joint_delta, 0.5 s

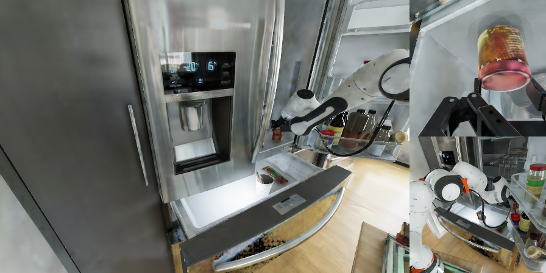R joints -44 32 7 -100 -36 169 39, 650 -475 79, 44 -45 -77, 71 70 -1, 58. Camera 257 531 499, 66 -61 -43, -69 -73 -2

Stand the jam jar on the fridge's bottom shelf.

R504517494517499499507460
